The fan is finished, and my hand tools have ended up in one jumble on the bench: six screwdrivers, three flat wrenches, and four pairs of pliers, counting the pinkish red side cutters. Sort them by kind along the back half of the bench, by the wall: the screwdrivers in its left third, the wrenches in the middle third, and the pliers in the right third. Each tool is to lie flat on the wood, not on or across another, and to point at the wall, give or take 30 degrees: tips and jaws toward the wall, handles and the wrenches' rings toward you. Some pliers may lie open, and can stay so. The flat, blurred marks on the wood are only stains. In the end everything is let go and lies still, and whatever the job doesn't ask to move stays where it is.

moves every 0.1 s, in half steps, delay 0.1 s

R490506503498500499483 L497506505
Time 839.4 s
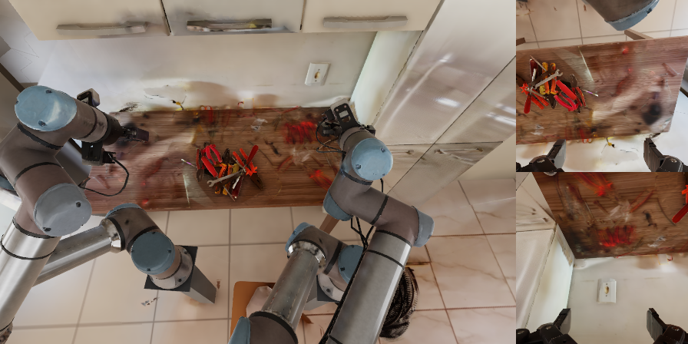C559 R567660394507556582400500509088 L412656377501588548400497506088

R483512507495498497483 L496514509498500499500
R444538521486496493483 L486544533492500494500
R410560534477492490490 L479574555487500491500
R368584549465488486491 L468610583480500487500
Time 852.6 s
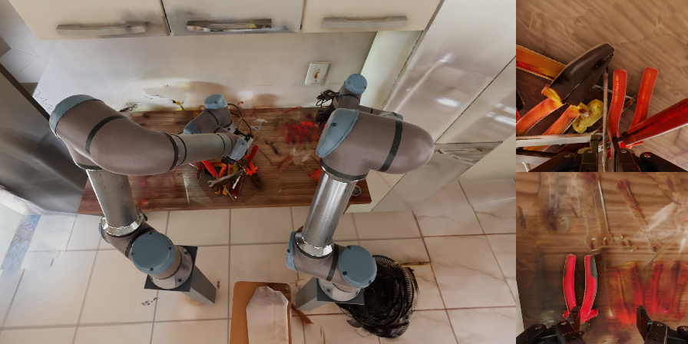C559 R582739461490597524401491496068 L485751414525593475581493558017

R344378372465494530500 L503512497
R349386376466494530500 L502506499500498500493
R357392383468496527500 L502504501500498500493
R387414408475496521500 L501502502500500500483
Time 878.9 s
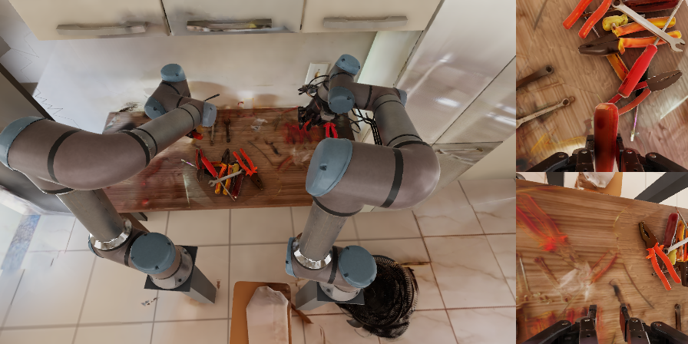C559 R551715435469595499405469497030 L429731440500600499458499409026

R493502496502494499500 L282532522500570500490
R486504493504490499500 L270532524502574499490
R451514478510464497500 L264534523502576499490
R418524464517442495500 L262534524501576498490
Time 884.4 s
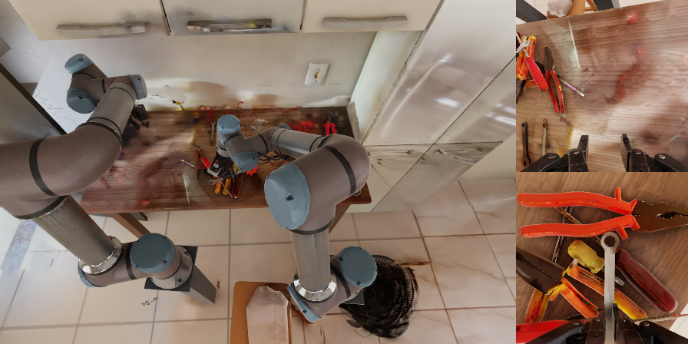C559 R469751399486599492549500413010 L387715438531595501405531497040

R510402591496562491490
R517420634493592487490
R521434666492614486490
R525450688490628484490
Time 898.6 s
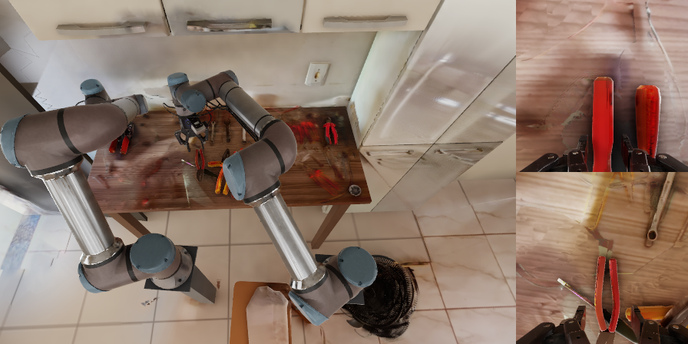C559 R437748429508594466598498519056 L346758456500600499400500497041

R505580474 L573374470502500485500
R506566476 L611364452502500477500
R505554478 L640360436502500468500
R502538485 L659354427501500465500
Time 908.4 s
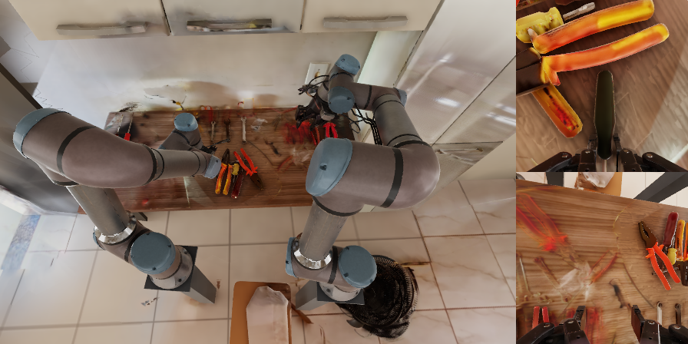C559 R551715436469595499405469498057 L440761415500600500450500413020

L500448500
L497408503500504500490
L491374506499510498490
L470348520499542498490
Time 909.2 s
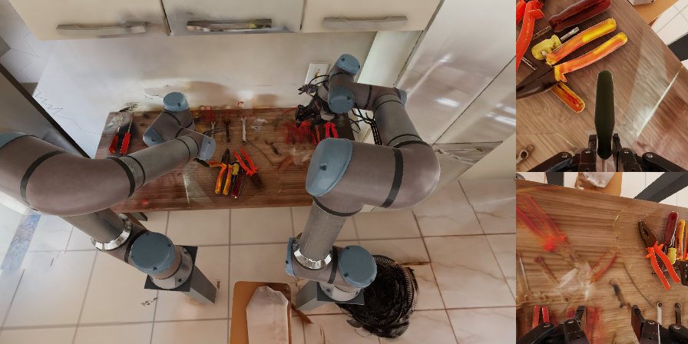C559 R551715436469595499405469498057 L435736418500600500429500430020

L476452512500532500490
L486472508500516500490
L493484504500508500490
L495490503
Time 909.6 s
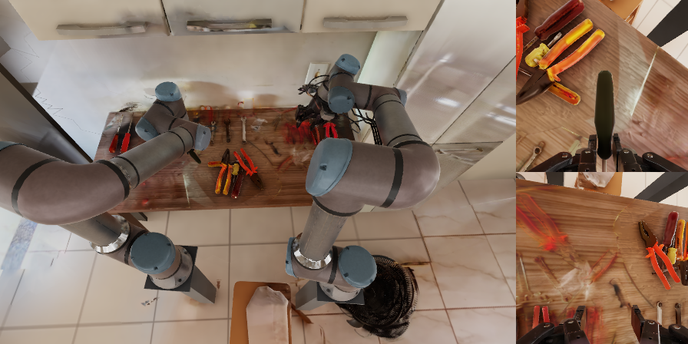C559 R551715436469595499405469498057 L432731420500600500420500439020

L497494503
L499496502
hold
hold
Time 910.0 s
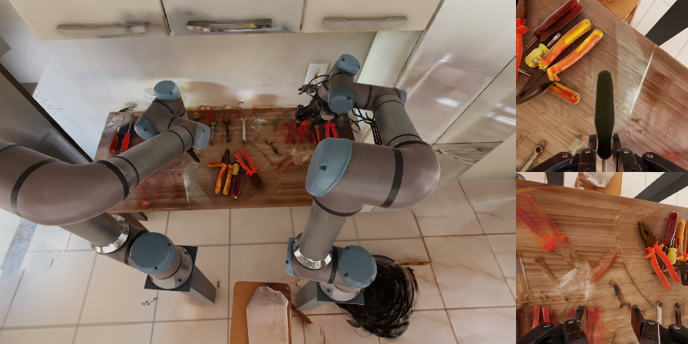C559 R551715436469595499405469498057 L432730420500600500420500440020

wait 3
L493502504
L484504508500504500490
R495502497498506501511 L449512532500512500490
R490506494496512499511 L415520554500522500490
R470516487487542497511 L376528578500530500490
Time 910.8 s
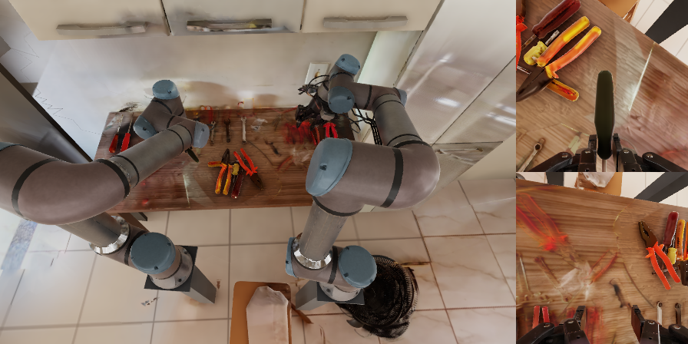C559 R551715436469595499405469499057 L429731422500600500418500442020

R449526480478568495511 L348534596500538500490
R426538472469598494505 L328538608500542500490
R410544466463620493500 L317540615500546500490
R399550463461634492500 L312542618500546500490
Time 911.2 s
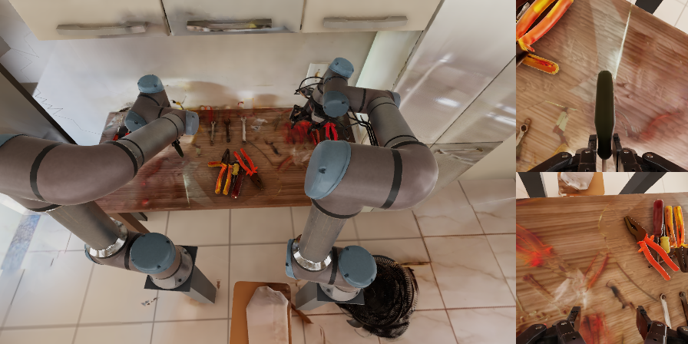C559 R544719433470596499409472530068 L411734434500600500410500456020

R392552460459642492500 L308542619500546500490
R390554459459648492500 L306542620500546500490
R387556457459652492500 L306544620500548500490
R385558456459654492500 L310546617500546500490
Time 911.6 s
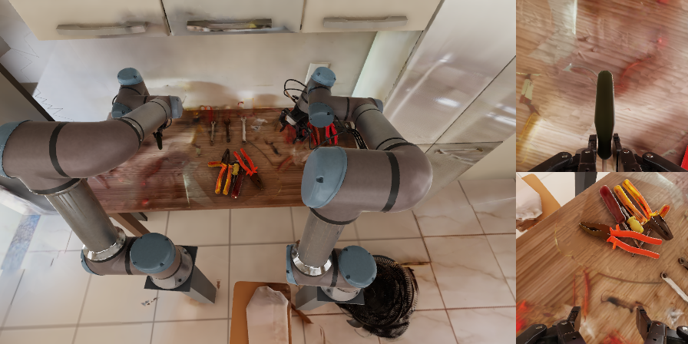C559 R532725429473596499440484578067 L388739449500600500404500474020

R382560455457658493500 L314550611500546500490
R381562455459662492500 L345566593500538500490
R378562454458666490500 L373580575498532501490
R376564452458668490500 L414594550498520501490
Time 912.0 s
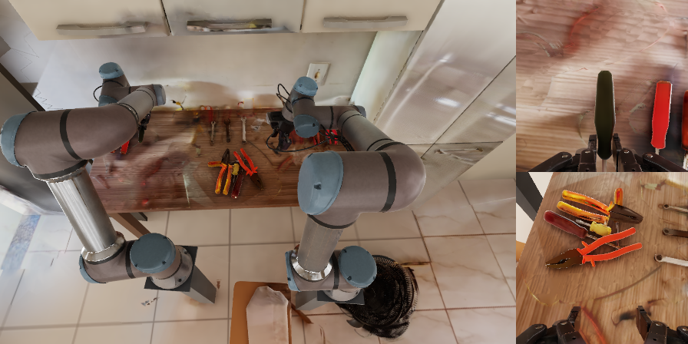C559 R521730425475597499485497599067 L369744460500600500401500489020

R373566451458672490500 L446600531500512500490
R376564452461670492500 L471588516500506500490
R380564453463666491500 L486574508
R399554461469640492500 L494554502
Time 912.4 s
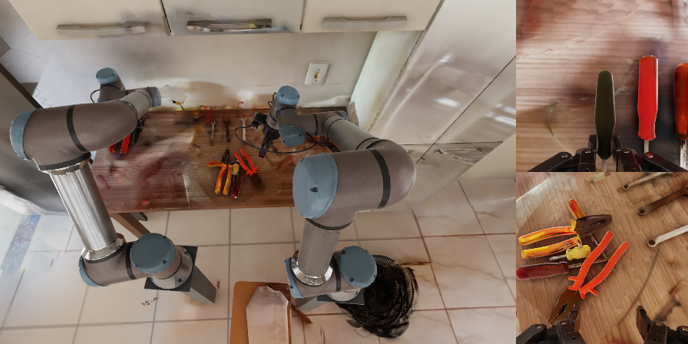C559 R508737420478597499548512587067 L361756465500600500400500496020

R419544468476614494500 L498538499
R442530476482580496500 L499526498500502500514
R465518484489548499500 L499516498500502500514
R481510492494526500500 L499512498498502501514
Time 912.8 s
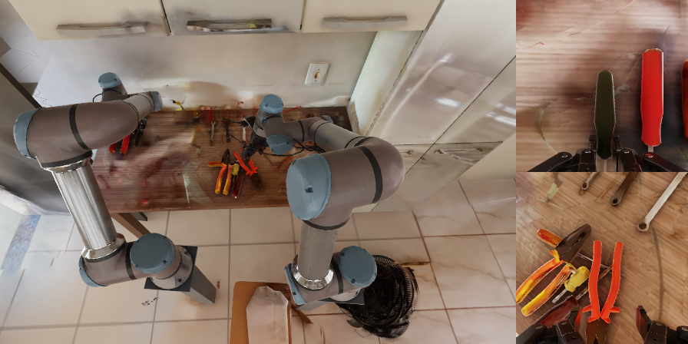C559 R499742417479598499579517559067 L361759466500600500400500496020

R491506496498512499500 L499508498498500501514
R495504497498506501500 L499506498498500501512
L499504498
L500502500
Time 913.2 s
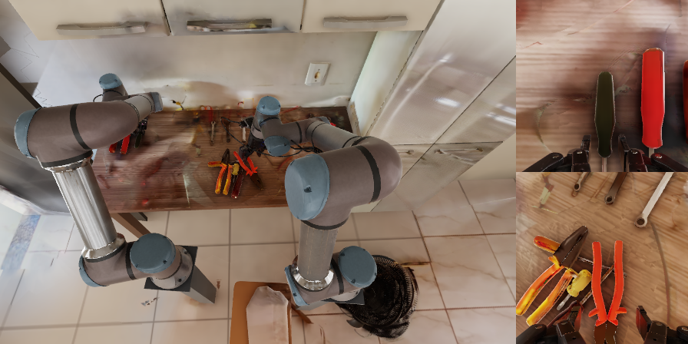C559 R497743416480598498583518552067 L360761465500600500400500497034

hold
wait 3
R500508500 L502492499
R498518501 L502486499
R492548500501500498500 L503456497
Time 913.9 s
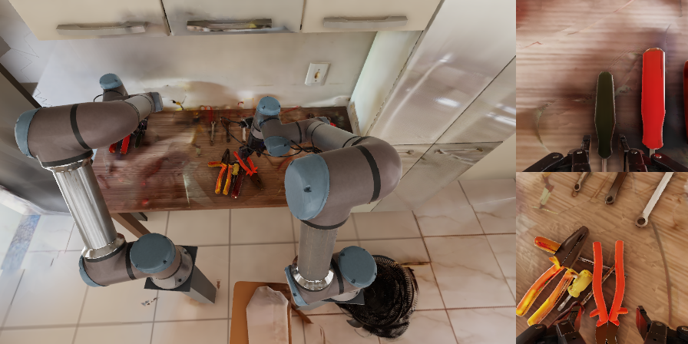C559 R497743416479598498583519552067 L360761465500600499400500497034

R485574500 L505426497501500498500
R483584498 L523396477502500491500
R483586498501500496500 L541376458502500485500
R485572500 L568364430502500477500
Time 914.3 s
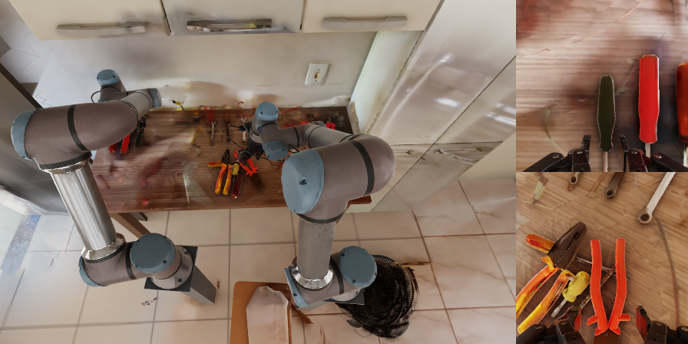C559 R495751416480598499583518552067 L362752464502600500400501497034

R488560501 L588356404502500468500
R490544501 L603350390501500465500
R492532502 L611346380502500462500
R496520501 L609352382502500462500
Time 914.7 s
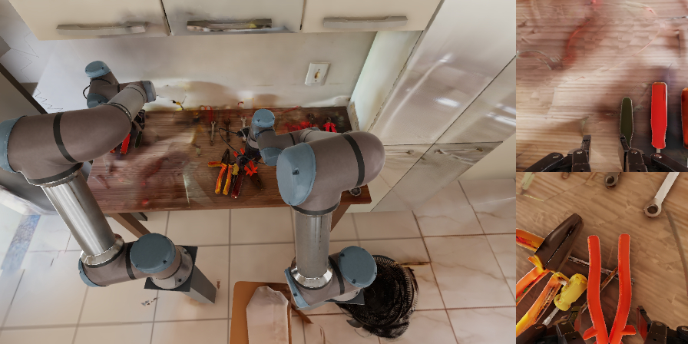C559 R494758416481598499584517552067 L371737455512599500401512497034

R498510499 L605358387501500465500
R499506498502500499489 L582388410501500473500
R499502498500500500489 L561416434501500479500
R501500498500500500460 L538446457501500487500
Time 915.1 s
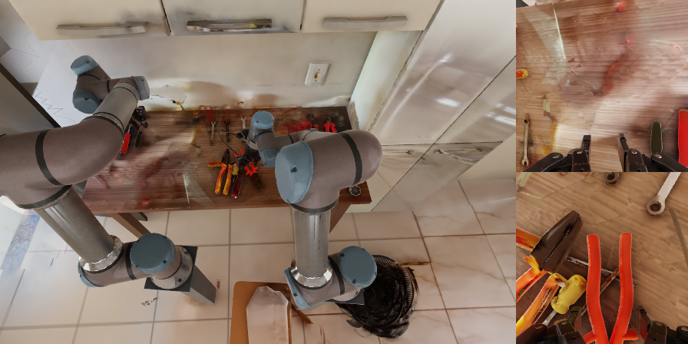C559 R494760416481598499584517552067 L383720442527596501404527496034

R501498498500500500460 L522470475500500492500
R501498498500500500460 L511484487
R501498498500500500460 L506492492
R502494499500500500460 L503496495
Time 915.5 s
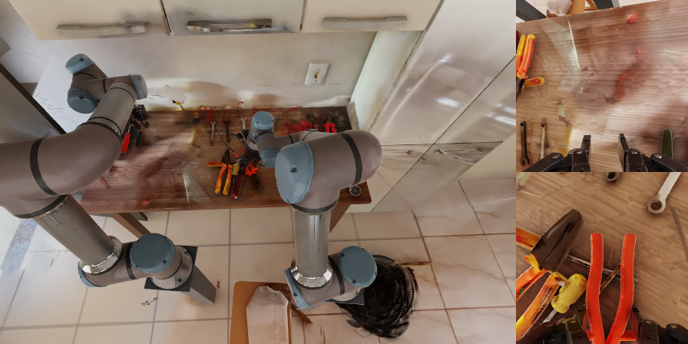C559 R494760415481598499584517552053 L387716438531595500405531496034

R502492499500500500460 L501496498
R501478502500500500460
R501464502
R501432504
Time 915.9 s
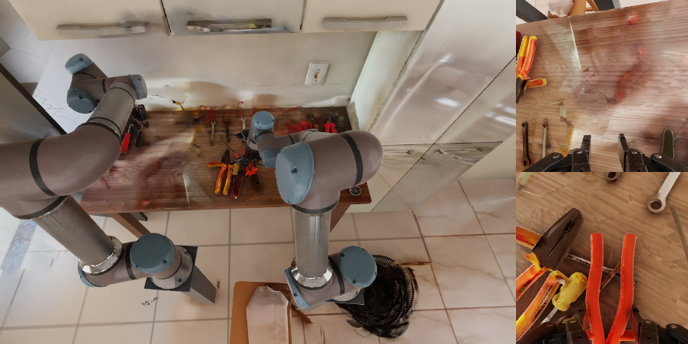C559 R494759415481598499584517552053 L387715438531595500405531496034

R502402508
R516388531506480498490
R533380553510462497490
R557390590515430496490
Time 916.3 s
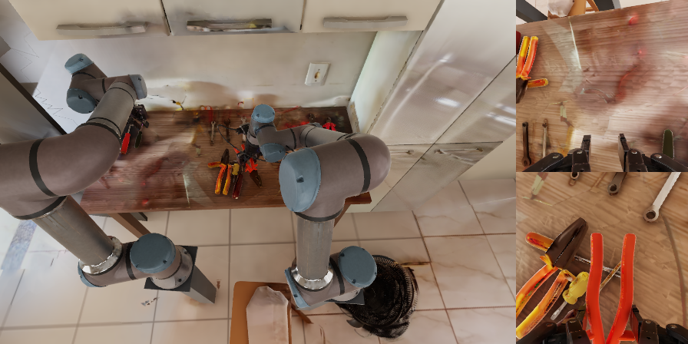C559 R495750416481598498582516554053 L387715438531595501405531496034

R579400620519404495490
R590412637521390492490
R599420646521382492490
R582440623515402494490
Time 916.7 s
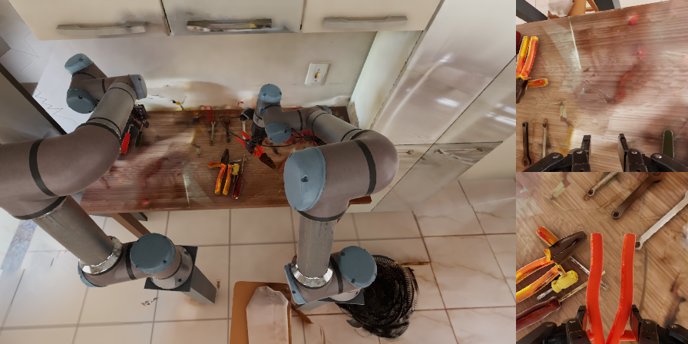C559 R504736431484599499554509584053 L387715438531595501405531496034

R565454597511422495490
R544470563507450496490
R525482539505472497490
R514490521504486499490
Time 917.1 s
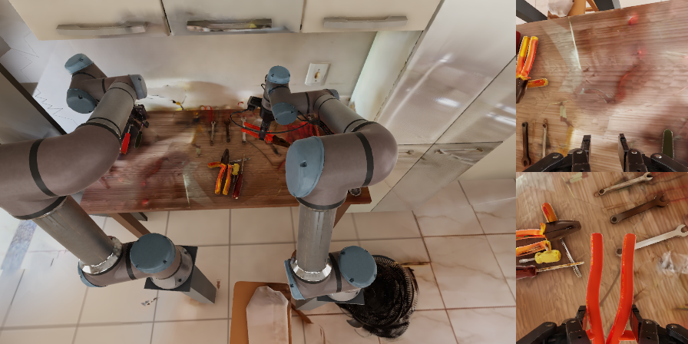C559 R511732441486599499528505596053 L387715438531595501405531496034

R507494513502494499490
R504496507
R502496506
R501498504
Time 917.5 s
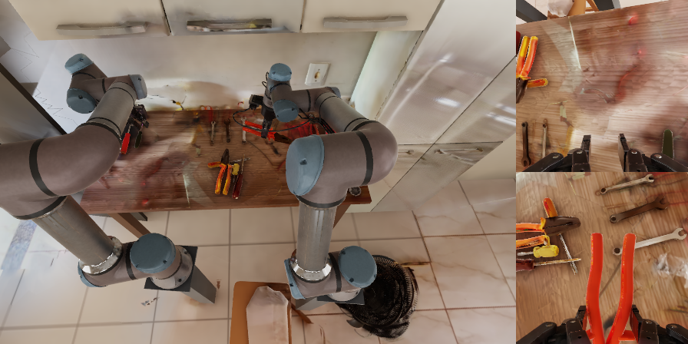C559 R512731442487599500523504597053 L387715438531595501405531496034

hold
hold
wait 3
R505502503500492500490 L507502496502502501508
R512504507502486499490 L516504492502502501508
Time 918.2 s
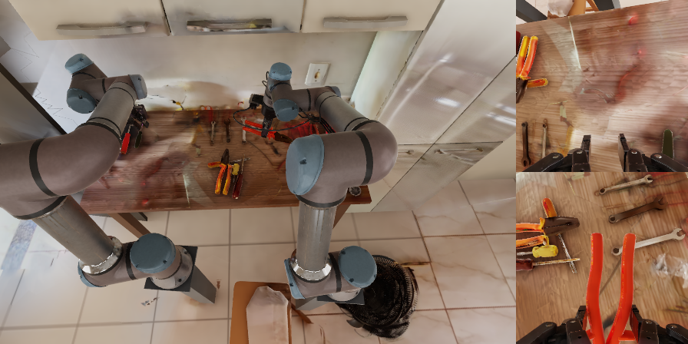C559 R513731443487599500523503597053 L387715438531595501405531496034

R538514525505454497490 L553516474502504506508
R563522541509426496490 L588526456503506510508
R590530559513394493490 L630538437503508512500
R610538572514370490490 L659546423504510515500
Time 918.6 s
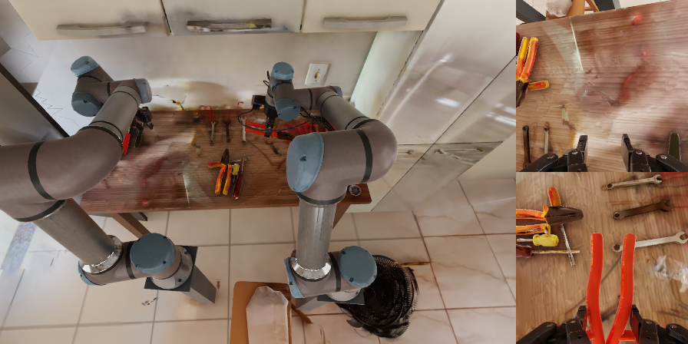C559 R517732446488599500503501600053 L394717435529596501404529499042

R622542579514356490490 L678552414503512518500
R628544584513348488490 L689556409503512518500
R633546587511344489490 L694558405503512518500
R635546588510340489490 L696560405503512518500
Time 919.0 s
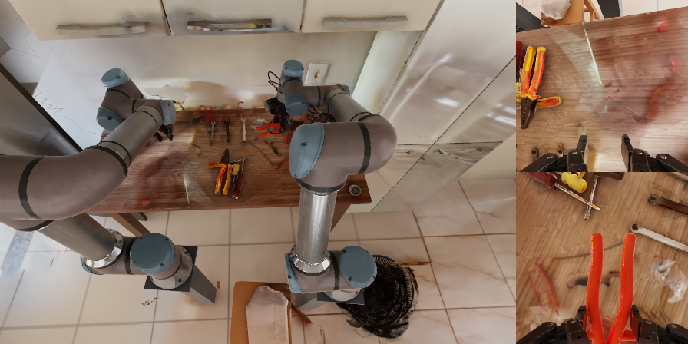C559 R532737456493600500446496584053 L416724425522598501402522503042

R635548588508340490490 L696560403503512518500
R637550588506338490490 L696560403503512520500
R622564579504356491490 L696560403503514520500
R607576569504374491490 L696558403503514520500
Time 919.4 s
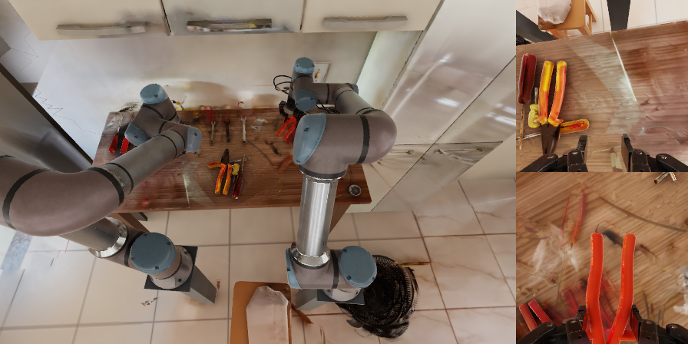C559 R545742464496600500410497543053 L438730415515599501401515508042

R577592550502408493490 L698558402503514518500
R550604532501440496490 L698558402503514518500
R527594518501468498490 L686556407503512518500
R515580509499484498490 L675554412502512516500
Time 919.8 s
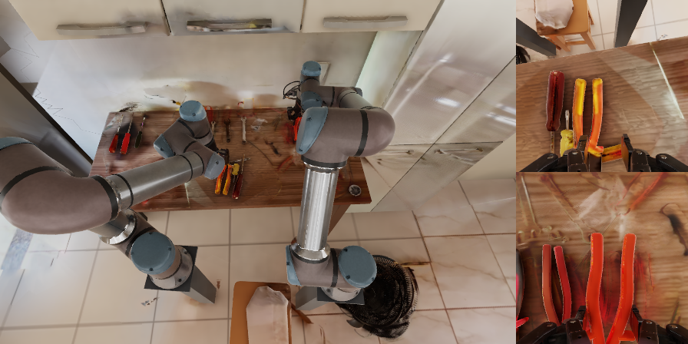C559 R555752471500600500400500502053 L462737404507600501401507514042

R507558502500492500490 L637542431502508514500
R504540499 L602532446501506510500
R501524498500498500514 L561520465500504506500
R501516498500498500514 L534512481
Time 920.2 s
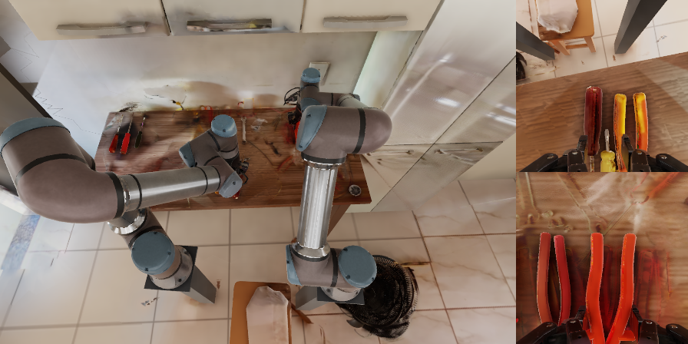C559 R557760472500600500400500497053 L480743394501600501402501518042

R499510498500500500514 L518506491
R499506498500500500514 L509502496
R499504498500500500514 L504502499
R499504496
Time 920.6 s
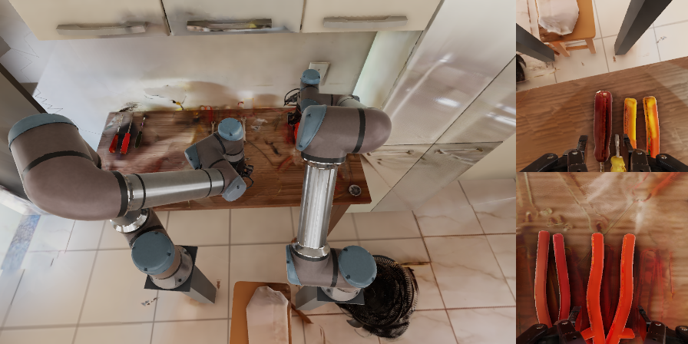C559 R557761472500600501400500497067 L483743393500600501402500518042

R499504496
hold
hold
hold
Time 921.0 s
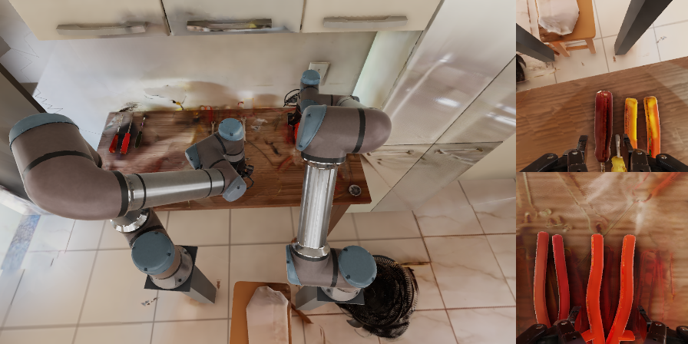C559 R557761472500600500400500497067 L483743393500600501402500519042

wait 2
R501492502 L499508498
R501486502 L501518496
R499456498 L500544494
R499426496 L502570491
R494396470500500508500 L502576493
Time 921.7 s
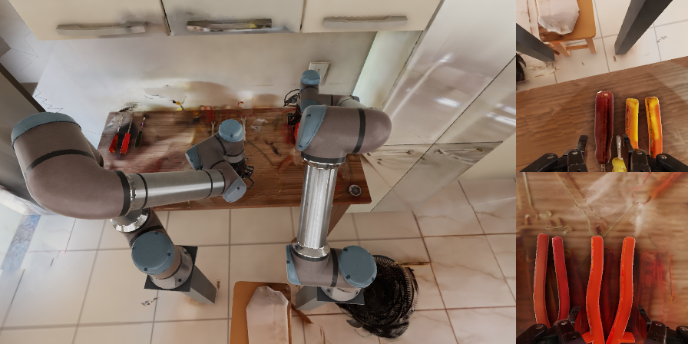C559 R557760471500600500400500497067 L483746393501600501402500519042

R491376444500500515500 L501574496
R486362407500500525500 L499564498
R481356375498500532500 L499554498
R479348357499500535500 L499548498
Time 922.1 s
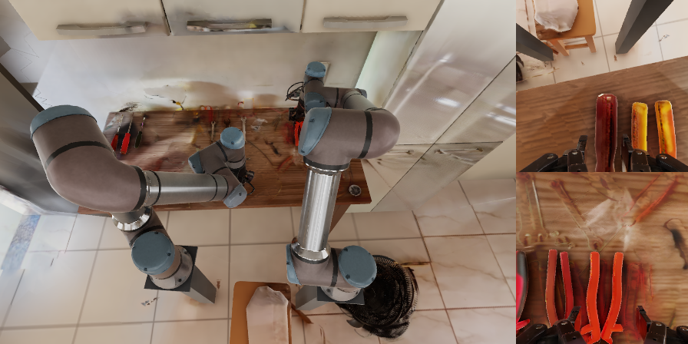C559 R555745464493600500400493497067 L483755392501600501402500519042

R476342347500500537500 L500542500
R477348351500500537500 L500534500
R477354357499500535500 L500526500
R482384387499500527500 L498516499
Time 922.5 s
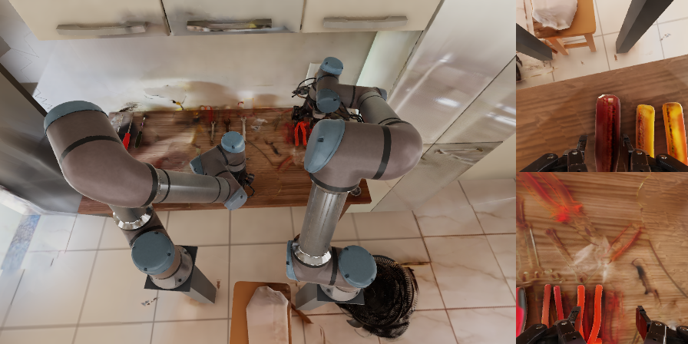C559 R553729448480598499402480497067 L483759393501600501402500519042

R486412417499500521500 L497510497
R492444446501500512500 L497506497500500500494
R496468470500500508500 L495504497500500500494
R498482484 L495502497500500500460
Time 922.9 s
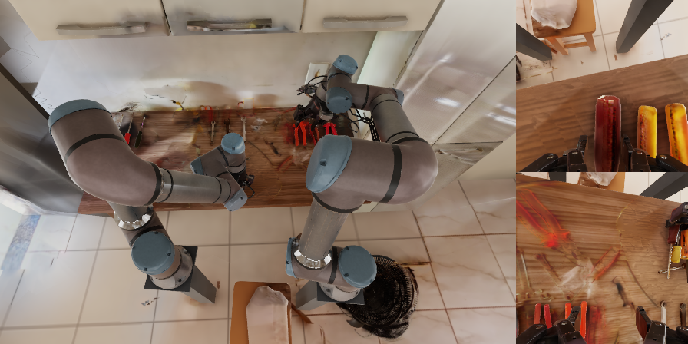C559 R551717437470595499405470497067 L483761392501600501402500519042

R500490492 L497500497500500500460
R499494496 L497498497500500500462
R499496498 L499498496500500500464
L499494498500500500469
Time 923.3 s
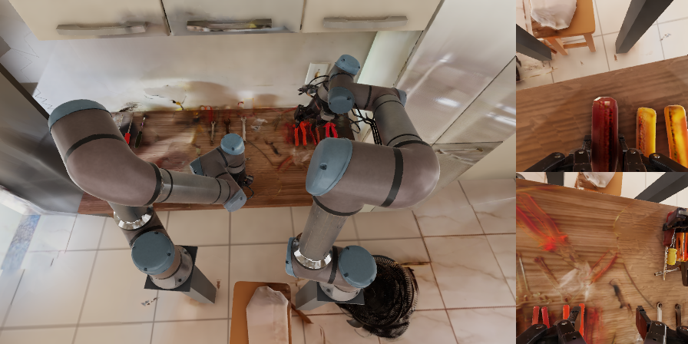C559 R551716436469595499405469497067 L483761392500600501402500519032

L499492498500500500469
L500474500500500500469
L500454500
L497420505
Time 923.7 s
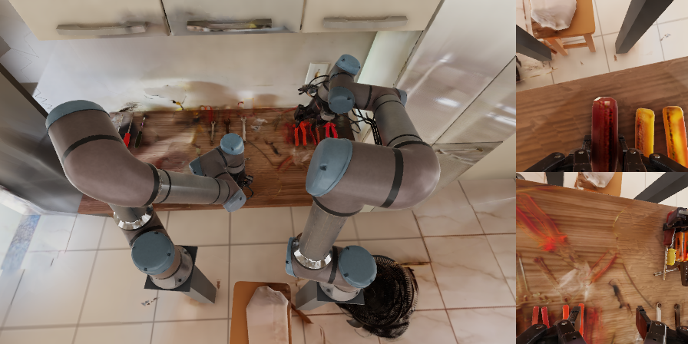C559 R551715435469595499405469497067 L482759392500600501402500519032

L494390508
L460386535500496500490
L427390561500492500490
L390406591500486500490
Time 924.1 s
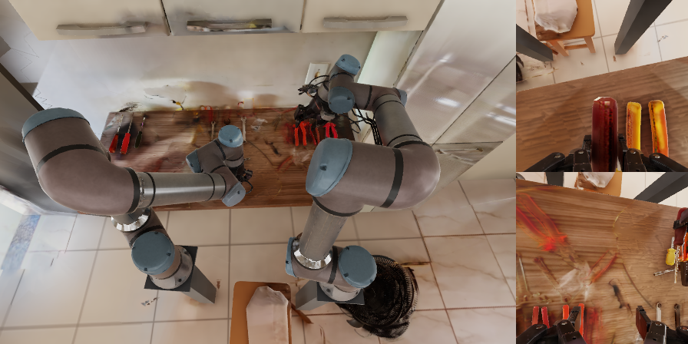C559 R551715435469595499405469497067 L480747394500600501402500518032

L361420615500484500490
L342430629498482501490
L332436638498480501490
L330440638498480501490
